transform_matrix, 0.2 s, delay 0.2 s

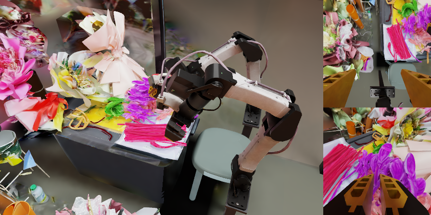R 488 -20 153, 77 35 -53, 58 -74 36, 10. L 273 276 314, 46 -1 -89, 2 -100 2, 94. Camera 99 824 931, 27 -68 -68, -93 -36 -1
right matrix: 0.263 0.576 0.774 0.488 0.580 -0.735 0.351 -0.020 0.771 0.356 -0.528 0.153; gripper: 0.010
left matrix: 0.887 0.019 0.461 0.273 0.024 -1.000 -0.006 0.276 0.461 0.017 -0.887 0.314; gripper: 0.094

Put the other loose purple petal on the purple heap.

right matrix: 0.287 0.589 0.755 0.481 0.590 -0.730 0.345 -0.023 0.754 0.347 -0.557 0.139; gripper: 0.023
left matrix: 0.887 0.018 0.462 0.273 0.024 -1.000 -0.006 0.276 0.462 0.017 -0.887 0.314
